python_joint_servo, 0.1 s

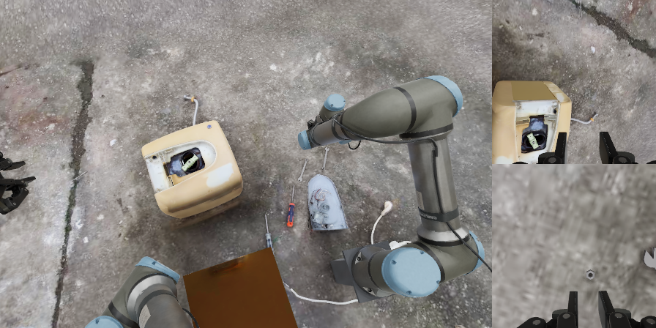R joints -83 -150 -99 -20 92 69, 619 -436 54, 0 0 -100, -88 -47 0, 22. L joints -43 -54 -110 -88 69 -65, 372 447 724, 47 0 -88, 84 32 44, 32. Camera 99 25 1245, 35 -7 -93, -20 -98 0
right.servo_j([-1.448, -2.617, -1.732, -0.358, 1.600, 1.201])
right.gripper.move(0.022)
left.servo_j([-0.757, -0.937, -1.917, -1.532, 1.209, -1.141])
left.gripper.move(0.032)

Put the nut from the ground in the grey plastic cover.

right.servo_j([-1.453, -2.639, -1.720, -0.347, 1.600, 1.210])
